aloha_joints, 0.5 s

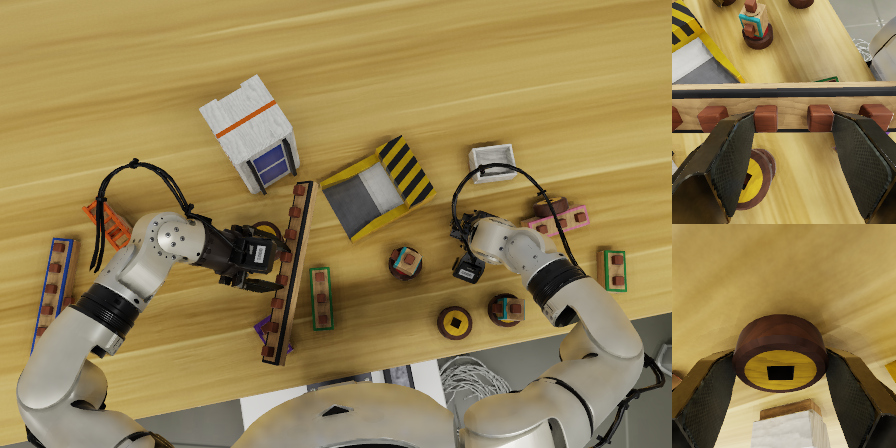R joints -19 -54 46 15 -63 -27 47, 250 -257 13, 23 -13 -96, 52 85 1, 51. L joints -48 53 -66 6 -29 1 -65, 231 47 134, -25 -66 -71, -94 35 1, 45. Camera 126 -11 894, 19 -4 -98, -18 -98 0
[-0.842, 0.925, -1.155, 0.113, -0.504, 0.023, -1.135, 0.56, -0.336, -0.946, 0.796, 0.255, -1.100, -0.471, 0.828, 0.63]

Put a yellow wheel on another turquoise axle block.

[-0.842, 0.925, -1.155, 0.113, -0.504, 0.023, -1.135, 0.00, -0.196, -1.022, 0.641, -0.046, -1.055, -0.196, 0.956, 0.13]
